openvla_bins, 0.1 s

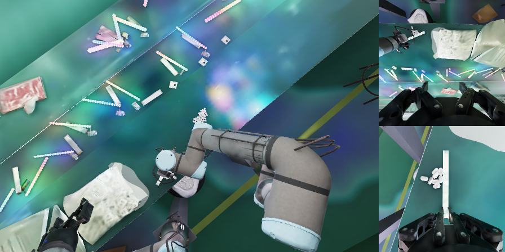R -85 163 1031, 2 10 99, -87 -50 6, 15. L -360 259 597, -31 -27 91, -78 62 -9, 88. Camera 1059, 0 -12 -99

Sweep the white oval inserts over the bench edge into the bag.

129 129 128 128 128 128 0 128 128 128 128 128 128 255
